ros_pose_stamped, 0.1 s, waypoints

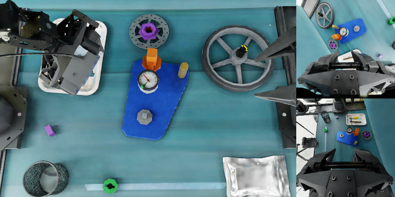R 22 -214 295, 6 73 -69, 100 -9 -1, 70. L 77 125 250, 9 -46 -88, -79 51 -35, 47. Camera -163 5 775, 28 1 -96, 0 -100 -1
right_pose: {position: {x: 0.0219, y: -0.2138, z: 0.2950}, orientation: {x: -0.679, y: -0.618, z: -0.290, w: 0.271}}
right_gripper: {position: 0.0696}
left_pose: {position: {x: 0.0771, y: 0.1248, z: 0.2497}, orientation: {x: 0.438, y: -0.866, z: 0.233, w: 0.063}}
left_gripper: {position: 0.0466}

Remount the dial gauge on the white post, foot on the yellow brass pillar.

right_pose: {position: {x: 0.0220, y: -0.2136, z: 0.2949}, orientation: {x: -0.680, y: -0.620, z: -0.286, w: 0.268}}
left_pose: {position: {x: 0.1132, y: 0.0653, z: 0.2212}, orientation: {x: 0.212, y: -0.969, z: 0.127, w: -0.004}}
left_gripper: {position: 0.0451}
